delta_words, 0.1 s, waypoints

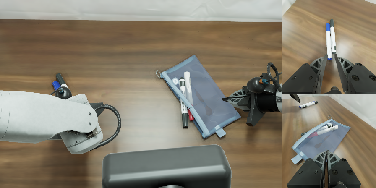R 233 934 402, -66 70 28, 39 0 92, 0. L -175 918 346, -20 90 39, 89 -1 46, 25. Camera 966, 0 91 41, 100 0 0

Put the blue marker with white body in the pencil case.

R left 1 near 1 tipaway 0 L left 6 down 14 away 1 ccw 1 open 1
